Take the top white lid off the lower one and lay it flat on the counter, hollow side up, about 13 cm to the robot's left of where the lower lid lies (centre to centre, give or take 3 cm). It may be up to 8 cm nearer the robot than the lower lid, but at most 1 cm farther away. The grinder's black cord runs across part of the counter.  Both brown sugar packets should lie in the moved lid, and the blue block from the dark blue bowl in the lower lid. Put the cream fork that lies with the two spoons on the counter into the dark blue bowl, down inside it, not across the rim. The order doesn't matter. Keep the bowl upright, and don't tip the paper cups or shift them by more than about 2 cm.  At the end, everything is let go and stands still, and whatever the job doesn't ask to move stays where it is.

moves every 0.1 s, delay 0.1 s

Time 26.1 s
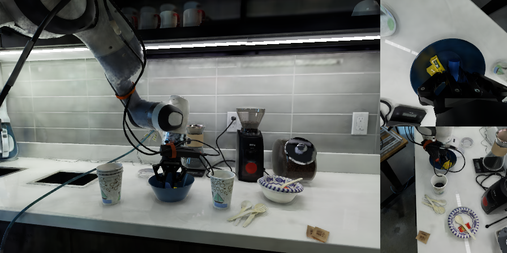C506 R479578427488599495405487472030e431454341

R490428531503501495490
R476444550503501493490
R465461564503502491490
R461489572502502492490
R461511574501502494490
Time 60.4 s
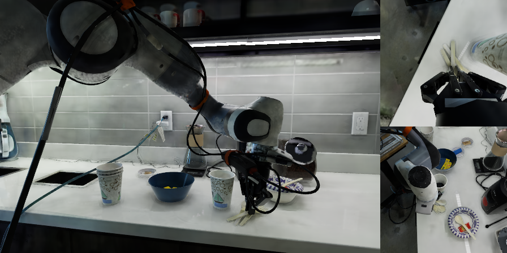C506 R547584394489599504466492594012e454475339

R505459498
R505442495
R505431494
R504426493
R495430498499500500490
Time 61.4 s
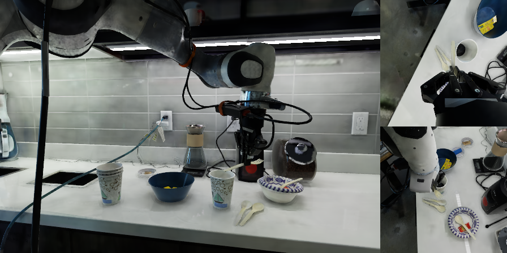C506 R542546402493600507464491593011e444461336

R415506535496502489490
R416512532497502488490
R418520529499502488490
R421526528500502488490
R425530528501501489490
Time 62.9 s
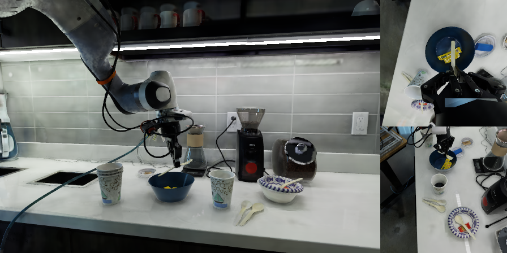C506 R488559432517598506463500593011e417445337

R500500498
hold
hold
hold
hold
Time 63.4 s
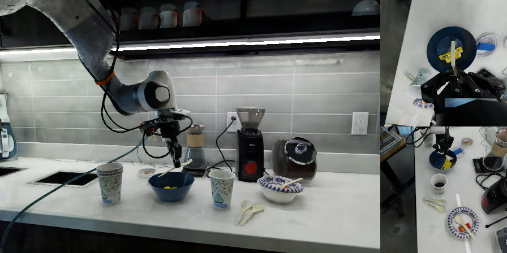C506 R488559431518598506464501593011e417445336

hold
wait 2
R500508500
R500517500
R500531500
R501543501
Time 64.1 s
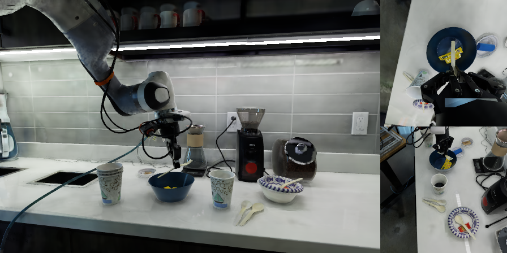C506 R487561431518598506464500593011e417446337

R502543502
R503538503
R504528504
R504521504
R504513503
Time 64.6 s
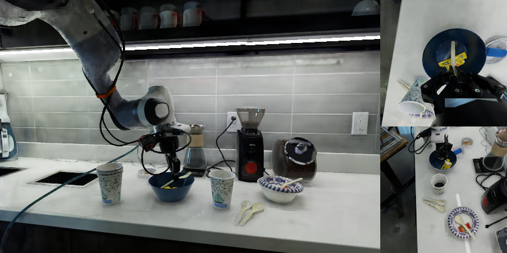C506 R487573431517598506464500593011e420448341

R504509503
R504506503500500500519
R504505502500500500519
R504505502500500500518
R504505502500500500509
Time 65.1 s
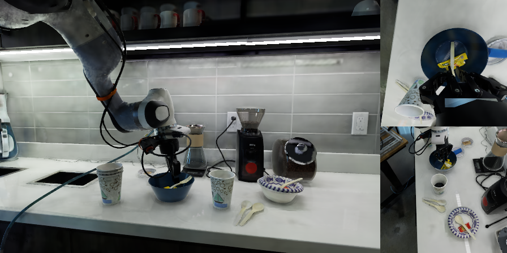C506 R487574431517598507464500593030e420449342

R504504502
R503504503
R503502503
R503500503
R503499502
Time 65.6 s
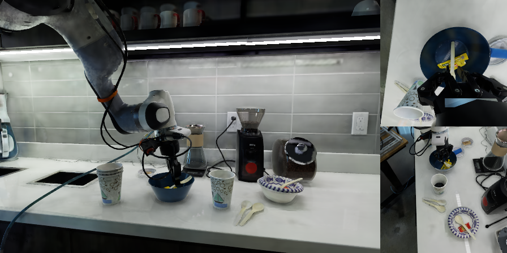C506 R487576431517598507464500593030e421450342

R501499501
hold
R497489499
R495479498
R490460500498498502530
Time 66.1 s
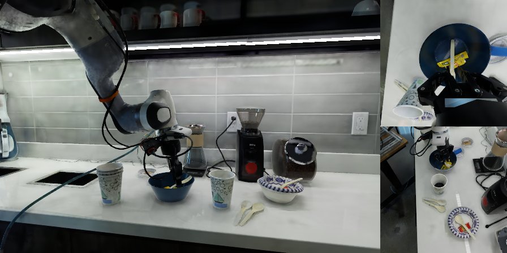C506 R488574432518598507464500593030e420449342

R483444499497496504530
R474429506494491510526
R466420514492486515516
R467430515493485516507
R473445515494487514500
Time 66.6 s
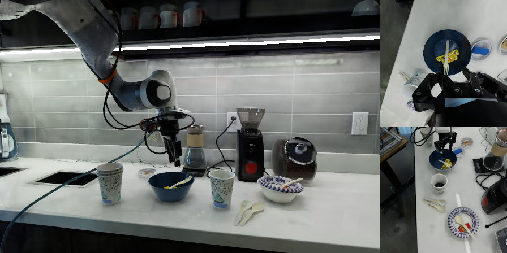C506 R483552436509600503455502589060e418446339

R482470508496491511500
R489488503497495508500
R492499500498497506500
R494503499498498505500
R493502499499498504500
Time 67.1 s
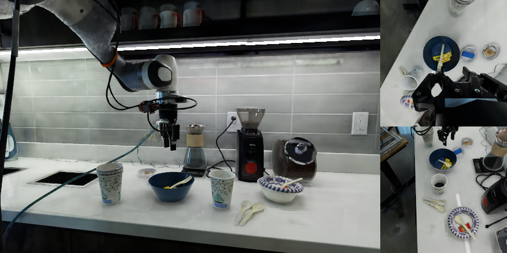C506 R480545438504600500450501586060e417446339

R493500499499499504500
R494498499499499503500
R496498499
R498498499
hold
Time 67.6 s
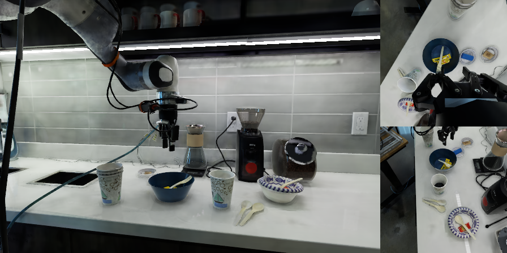C506 R478545438500600499448501586060e418447339

hold
hold
hold
hold
hold
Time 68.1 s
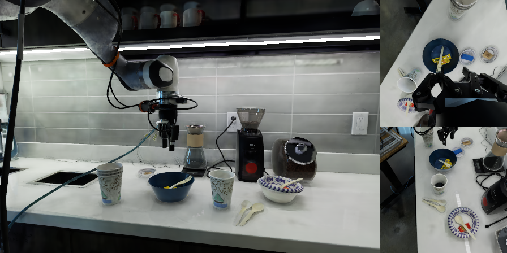C506 R478545438500600499448501586060e418447339

hold
hold
hold
hold
hold
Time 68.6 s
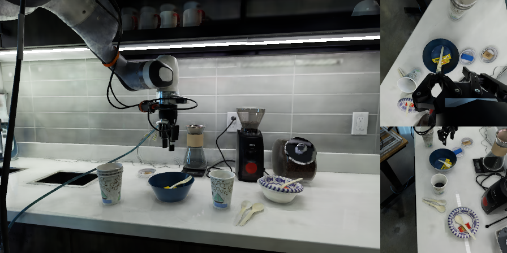C506 R478545438500600499448501586060e418447339

hold
hold
hold
hold
hold
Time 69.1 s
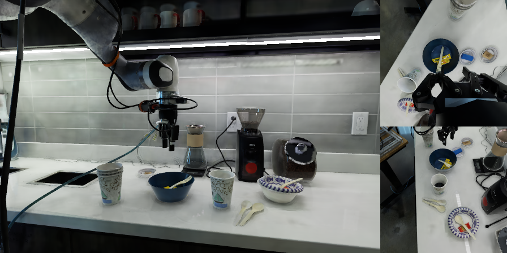C506 R478545438500600499448501586060e418447339

done
